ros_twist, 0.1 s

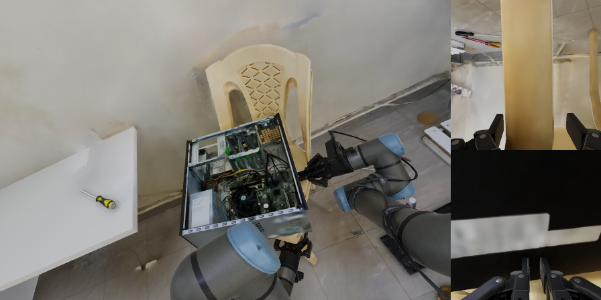R 528 -27 531, 14 93 -34, 99 -15 0, 16. L 425 51 297, 89 -40 -21, 39 92 -9, 76. Camera -2 -10 1349, 66 24 -71, -5 -93 -35

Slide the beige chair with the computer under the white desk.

right_twist: {linear: {x: -0.004, y: 0.010, z: -0.003}, angular: {x: 0.00, y: 0.00, z: 0.00}}
right_gripper: {position: 0.016}
left_twist: {linear: {x: -0.002, y: 0.016, z: 0.002}, angular: {x: -0.01, y: 0.01, z: -0.05}}
left_gripper: {position: 0.076}
